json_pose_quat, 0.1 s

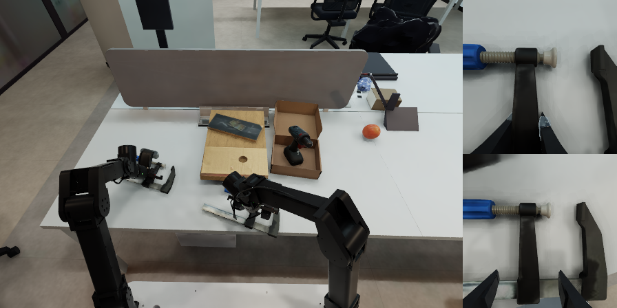R 313 -80 58, 32 -15 -94, -35 -94 3, 56. L 492 347 13, 50 -16 -85, -31 -95 0, 25. Camera -100 -12 826, 66 2 -75, 2 -100 -1
{"right": {"position": [0.313, -0.080, 0.058], "rotation": [0.044, 0.969, -0.173, 0.173], "gripper": 0.056}, "left": {"position": [0.492, 0.347, 0.013], "rotation": [0.042, 0.951, -0.149, 0.269], "gripper": 0.025}}

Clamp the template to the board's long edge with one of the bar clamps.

{"left": {"gripper": 0.000}}
